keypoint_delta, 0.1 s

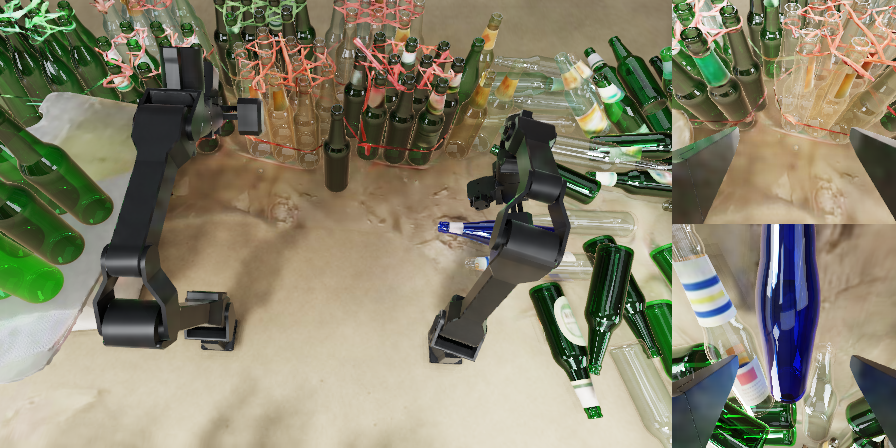R 395 758 425, 32 94 -15, 15 11 98, 86. L -208 572 540, 3 67 74, 100 0 -3, 85. Camera 853, 2 88 47, 100 -2 0

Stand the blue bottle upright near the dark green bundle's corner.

R503511500500499503499500491 L500500500500500500500500500
